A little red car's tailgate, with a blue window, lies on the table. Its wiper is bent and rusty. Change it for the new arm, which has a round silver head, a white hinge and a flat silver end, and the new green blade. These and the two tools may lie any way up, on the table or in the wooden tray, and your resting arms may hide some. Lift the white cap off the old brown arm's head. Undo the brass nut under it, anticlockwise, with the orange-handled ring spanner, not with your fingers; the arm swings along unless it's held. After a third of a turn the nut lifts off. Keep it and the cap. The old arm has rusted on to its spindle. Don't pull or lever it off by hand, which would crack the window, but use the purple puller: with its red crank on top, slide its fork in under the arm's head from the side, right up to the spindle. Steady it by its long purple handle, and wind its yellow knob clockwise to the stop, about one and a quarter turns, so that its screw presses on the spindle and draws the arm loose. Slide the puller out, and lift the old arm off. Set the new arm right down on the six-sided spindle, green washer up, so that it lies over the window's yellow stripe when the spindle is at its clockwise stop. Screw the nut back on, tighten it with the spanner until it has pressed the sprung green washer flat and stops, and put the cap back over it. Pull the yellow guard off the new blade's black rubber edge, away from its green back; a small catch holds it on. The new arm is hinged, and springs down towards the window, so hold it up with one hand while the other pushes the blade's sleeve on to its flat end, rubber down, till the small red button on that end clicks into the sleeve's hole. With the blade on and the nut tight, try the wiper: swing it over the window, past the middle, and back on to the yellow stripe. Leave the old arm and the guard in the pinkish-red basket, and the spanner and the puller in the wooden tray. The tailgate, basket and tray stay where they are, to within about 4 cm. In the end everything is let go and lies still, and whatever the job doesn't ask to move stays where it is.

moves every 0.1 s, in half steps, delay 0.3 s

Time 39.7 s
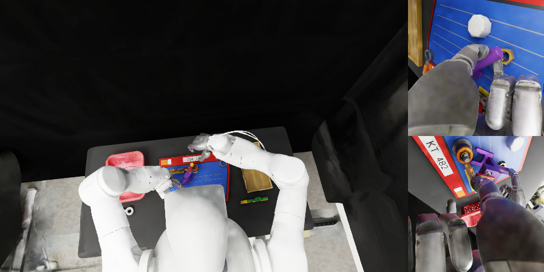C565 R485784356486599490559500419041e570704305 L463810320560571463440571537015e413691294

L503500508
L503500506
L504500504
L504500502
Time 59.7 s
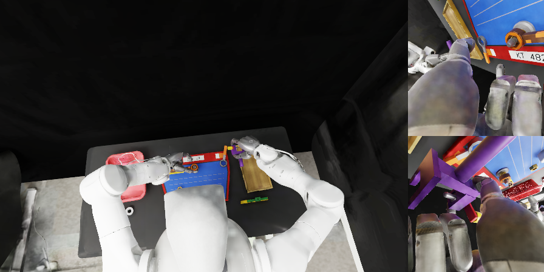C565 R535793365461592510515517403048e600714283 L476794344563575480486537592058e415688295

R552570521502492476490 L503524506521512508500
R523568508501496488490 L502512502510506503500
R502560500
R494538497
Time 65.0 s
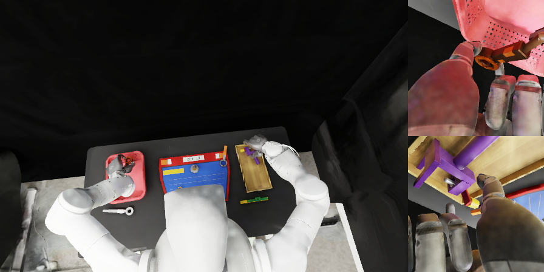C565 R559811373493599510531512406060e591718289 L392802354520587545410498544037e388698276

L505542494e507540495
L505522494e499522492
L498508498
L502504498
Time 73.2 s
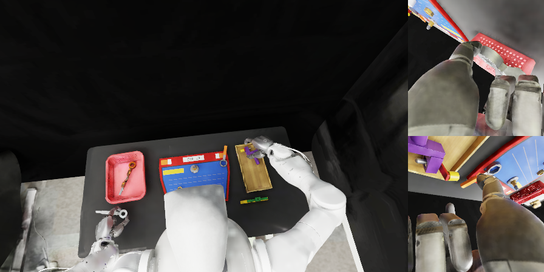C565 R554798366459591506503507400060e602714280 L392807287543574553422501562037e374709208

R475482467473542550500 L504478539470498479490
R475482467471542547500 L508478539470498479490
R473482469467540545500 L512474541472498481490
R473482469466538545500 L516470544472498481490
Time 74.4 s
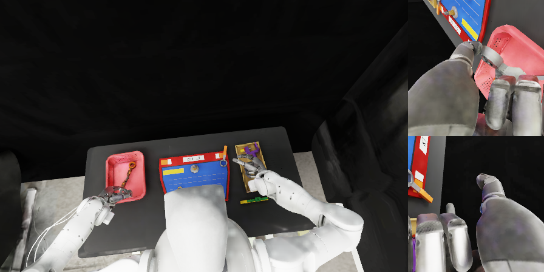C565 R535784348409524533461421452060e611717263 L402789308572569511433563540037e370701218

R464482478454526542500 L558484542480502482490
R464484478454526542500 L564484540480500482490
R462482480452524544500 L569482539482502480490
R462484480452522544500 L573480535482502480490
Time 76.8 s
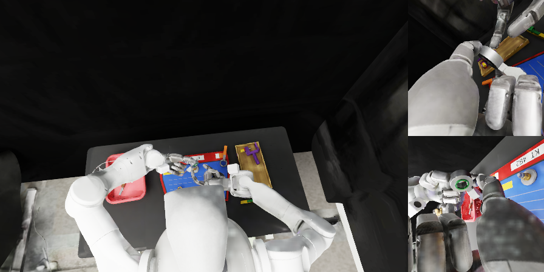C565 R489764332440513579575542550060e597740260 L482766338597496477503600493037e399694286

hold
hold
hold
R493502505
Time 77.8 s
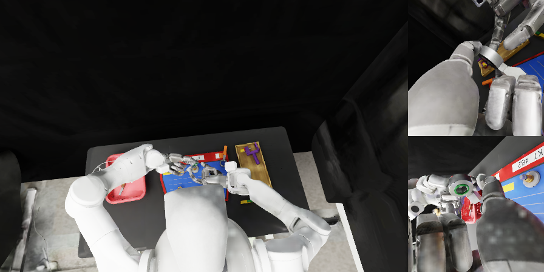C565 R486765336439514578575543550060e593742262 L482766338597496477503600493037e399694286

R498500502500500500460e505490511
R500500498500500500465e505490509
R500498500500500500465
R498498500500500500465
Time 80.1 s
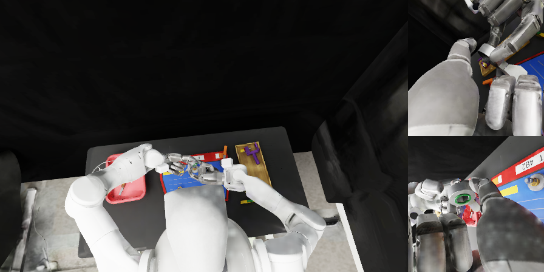C565 R483765339439515578575543550038e591742266 L481765338597495477503600493054e399694286

R499516506549500467490 L496500502
R497518506554500463490 L487514491522518506500
R499520506556500463490 L472530481543534510500
R499520506560498466490 L470532479551540511500
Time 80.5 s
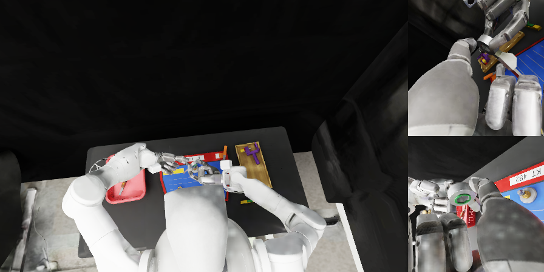C565 R483767339441509580579528555038e591742266 L473767339596499472501600501054e399692286

R499518506559496468490 L472534475553542511500
R497518506559494468490 L474534475553544511495
R499520508561492468490 L472536477553542511495
R499518508561490470490 L472534477553542511500
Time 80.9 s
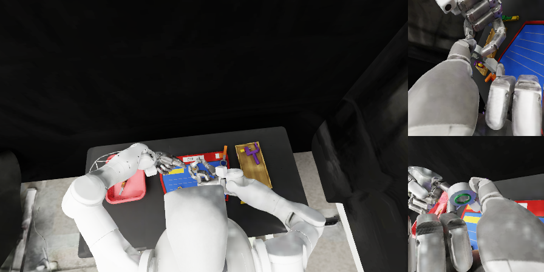C565 R483771340439487578578474557038e591741268 L468773335585519451498594533054e399692286

R497518506563488470490 L472534475553542511500
R497520506563486472490 L474534477553542511500
R497518508561484474490 L472534477553542513500
R497516508561482472490 L472532477553542513495
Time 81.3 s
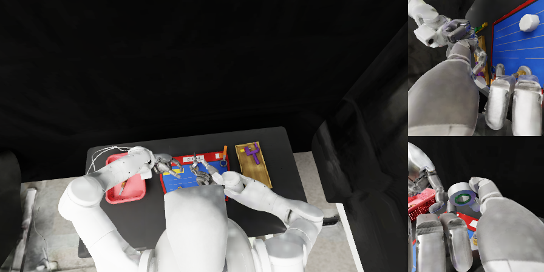C565 R483776341429469563564433539038e590740272 L462781329563549440507573568051e397691285

R499518506561480472490 L474532477553542511495
R499518506559478474490 L474534477553544511500
R497518508557476471490 L472534475553544511500
R497516508557474471490 L472532475551540511500
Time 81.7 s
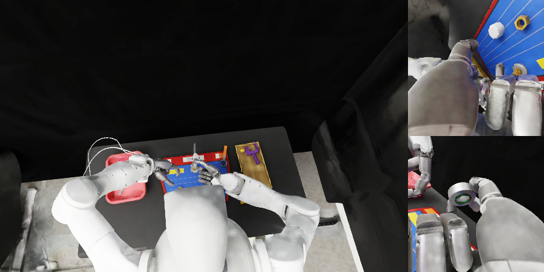C565 R482780342415462536543410508038e587738276 L456789324538578450527542586047e394688282

R497516508557474471490 L474532477549538511500
R497516508555472469490 L483522486535528507500
R495514508555470469490 L491512491522518504500
R497514508553470469490 L496506496510508501500
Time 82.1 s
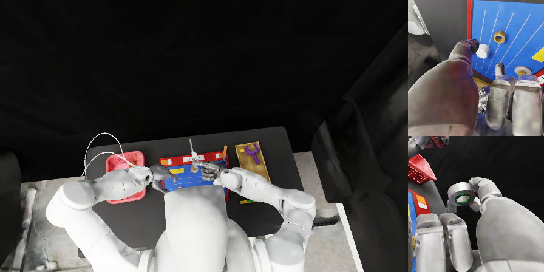C565 R482785343403474504524407473038e584735282 L450797319517596477553511584046e392687280

R497516506551470467490
R497516508552470465490
R497516510552470465490
R497514508550470463490
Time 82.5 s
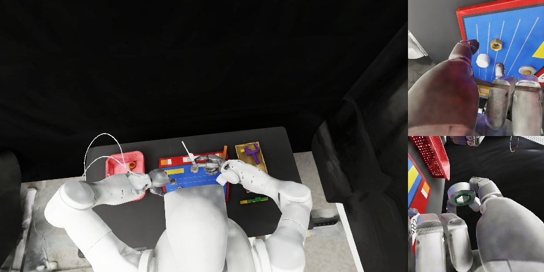C565 R482789344402499479513418444038e581731288 L448799317513599489562501578046e392686280

R495514508548470460490
R495514508548470460490
R495514508548470458490
R497514508546472456490
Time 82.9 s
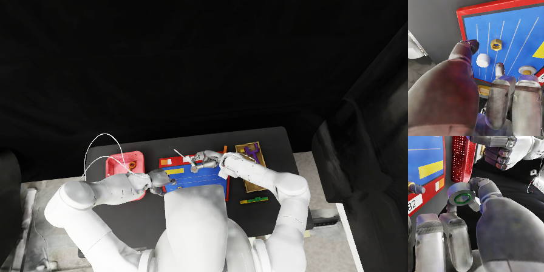C565 R482794346417542463509445417038e577723295 L448799317513599489562501578046e392686280

R497514508546474456490
R495514508546476456490
R495516508546476456490
R495518506540478462490
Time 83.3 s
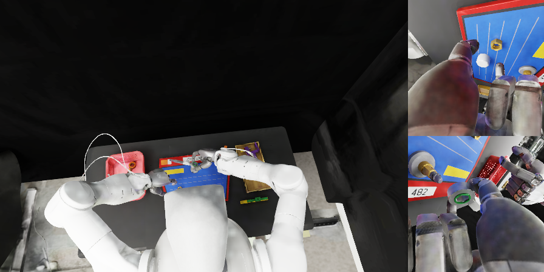C565 R482798347446578469516474405038e572715301 L448800317513598489562501578046e392686280

R494520503533482469490
R494518501518490482490
R494514499507496493490
R500508500
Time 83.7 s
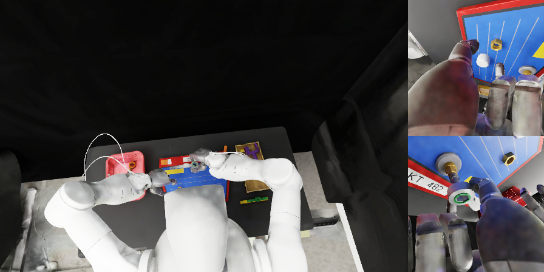C565 R482802348474596489526496404038e565709305 L448800317513598489562501578046e392686280

R498502500
hold
hold
hold
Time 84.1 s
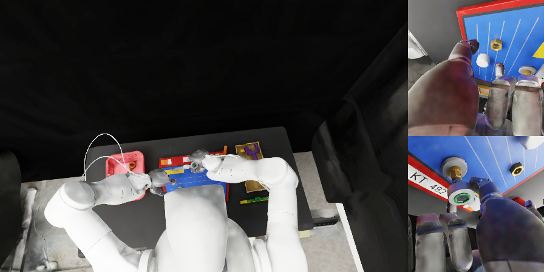C565 R481805348484599497530502405038e561708306 L448800317513598489562501578046e392686280

hold
R498502500498502504490
R498504500494504503490
R500506500
R500506500
R500506500
R498506500
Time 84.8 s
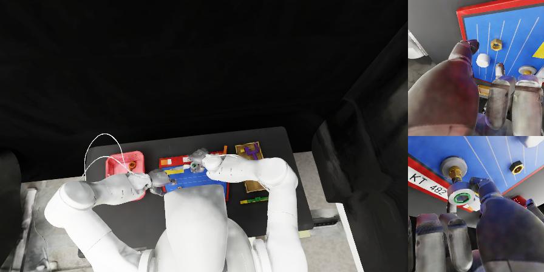C565 R481806349482598495529500404038e561709306 L448800317513598489562501578046e392686280

R498506500
R500506500
R500506500
R498506500
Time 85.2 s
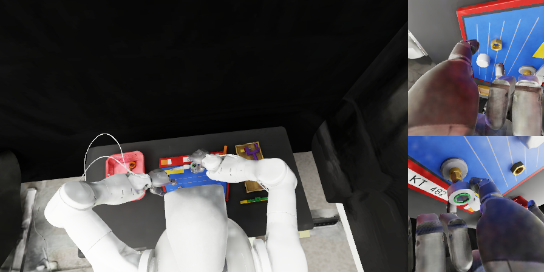C565 R481807349482598495529500404038e560710306 L448799317513598489562501578046e392686280

R498506500
R500508500
R500506500
R498504498
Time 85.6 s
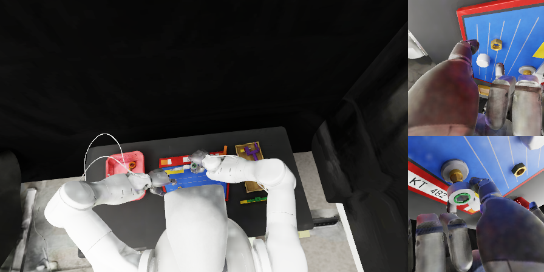C565 R481808349482598494529500404038e560711306 L448799317513598489562501578046e392686280

R498506500
R500508500
R500506500
R500506500
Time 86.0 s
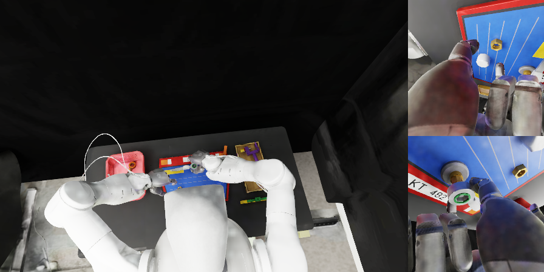C565 R481810349482598494529500404038e559711306 L448799317513598489562501578046e392686280

R500506500
R498506500
R498506500
R500506498
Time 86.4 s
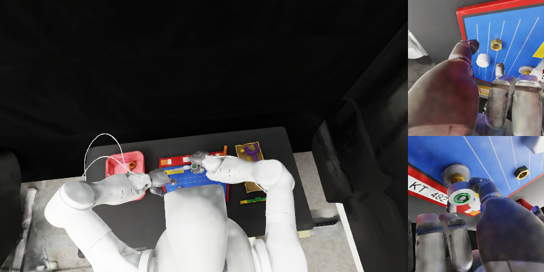C565 R481811349482598494529500404038e559712305 L448799317513598489562501578046e392686280

R500504500
R500504500
R498506500
R498506500
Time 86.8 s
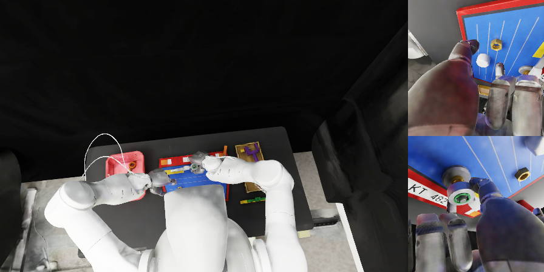C565 R481812349482598494529500404038e558713305 L448799317513598489562501578046e392686280

R500506498
R500506500
R498508500
R498508500
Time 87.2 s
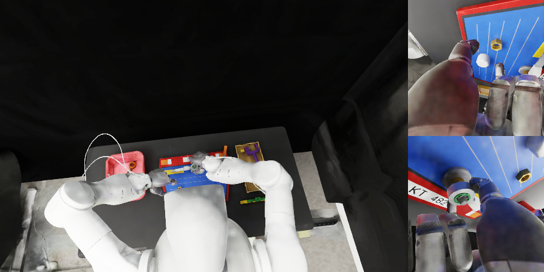C565 R481813349482598494529500404038e558714305 L448799317513598489562501578046e392686280

R500506500
R500506500
R498504500
hold
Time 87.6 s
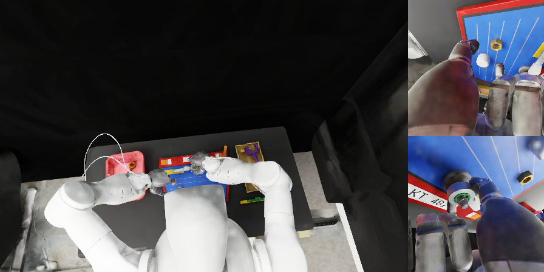C565 R481815349482598494529500404038e557715305 L448799317513598489562501578046e392686280

R500500500
hold
R500498500
hold
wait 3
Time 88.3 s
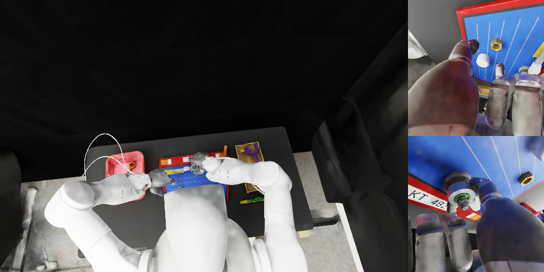C565 R481815349482598494529500404038e557715305 L448799317513598489562501578046e392686280

R500500500500500500524 L506504501505500507500
R500500500500500500524 L514508503511502513500
R500500500500500500520 L532518505522504526500
L546528506531506537500
L550530505532506539500
L550530507533506537500
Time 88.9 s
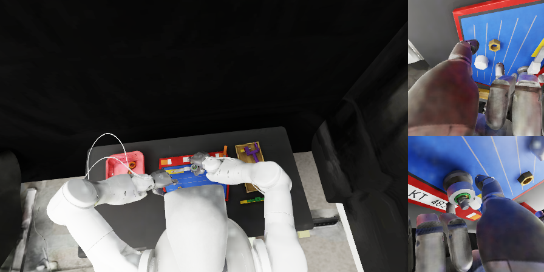C565 R481815349482598494529500404056e557715305 L450801318505600496563500578046e396686283

R502490500 L538522504523506528500
R502480500 L524514500512504517500
R522468506502492496500 L510506501505502507500e492522499
R537462508507482493500 Le473520489
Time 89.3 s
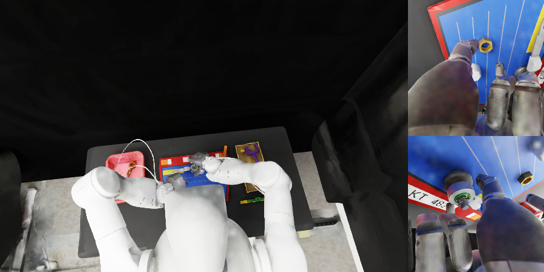C565 R481815349482598494529500404058e558714305 L460807320478596519565500576046e410688293

R569474517513466487500
R590490521516452481500
R600496522516448479500
R602496522518446478500 Le477516490
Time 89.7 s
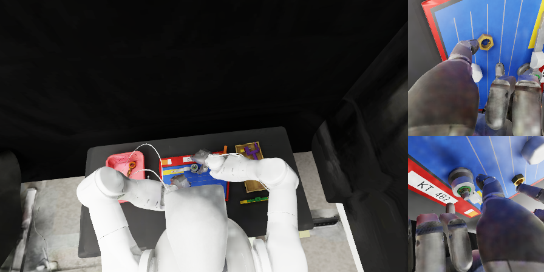C565 R487809349487599496540502408058e562708306 L462808319474594523566500575046e411692293

R598498522518446480500 Le471520487
R594498521516448481500
R565498514511466487500
R539498510509480491500
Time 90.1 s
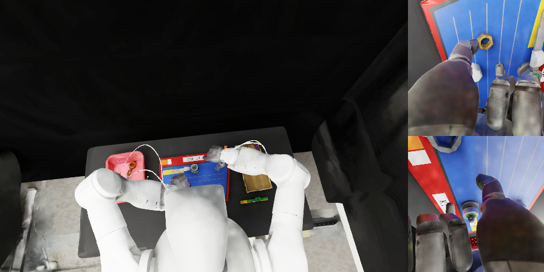C565 R509808354502600507573503432058e568700306 L462808320474594523566500575046e409693292

R520500504504490496500 Le477518488
R504500500e508504497 Le479516488
hold
hold
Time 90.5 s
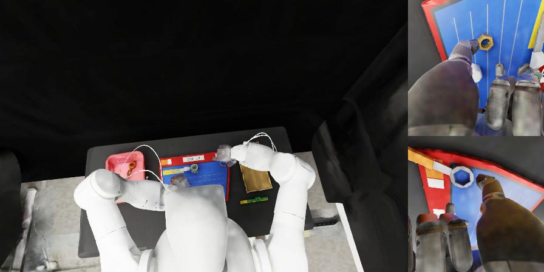C565 R521808356508598516587501451058e570697306 L462808320474594523566500575046e408694292

hold
hold
hold
hold
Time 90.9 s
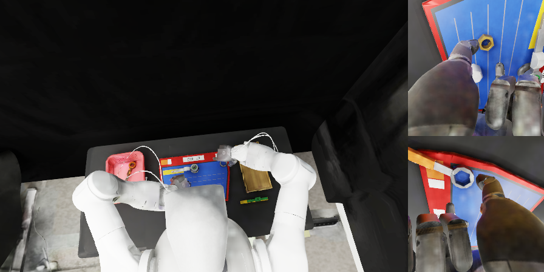C565 R521808356508598516587501451058e570697306 L462808319474594523566500575046e406695291

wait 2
L498510500
L498520502500498500500
L496532502
L496542504500496500500e493546491
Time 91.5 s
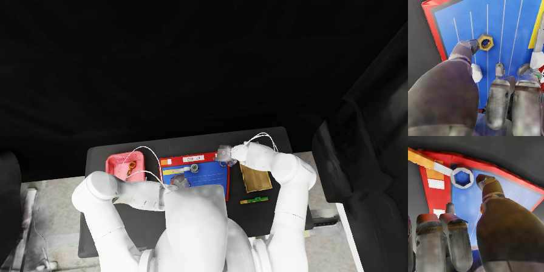C565 R521808356508598516587501451058e570697306 L462809320473594523566500575046e405696291

L498530502e485542489
L494520497
L498510502500500500484
L500504500500500500484
